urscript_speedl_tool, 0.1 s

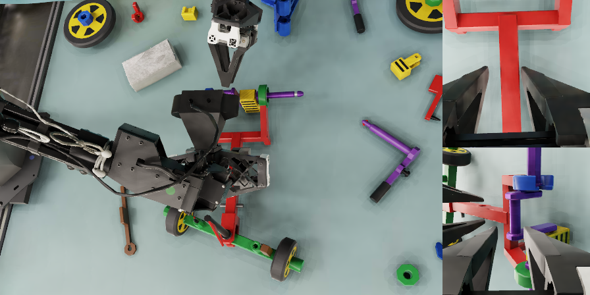R -160 610 378, -35 65 -68, 6 74 67, 21. L -170 657 244, 1 87 48, 100 4 -9, 26. Camera 707, -25 89 37, 96 27 0

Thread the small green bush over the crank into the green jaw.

speedl(in_tool([0.000, 0.000, 0.000, 0.00, 0.00, 0.00]), a=5) # right
rq_move(178) # right
speedl(in_tool([-0.002, -0.005, 0.000, 0.03, -0.01, 0.01]), a=5) # left
rq_move(153) # left
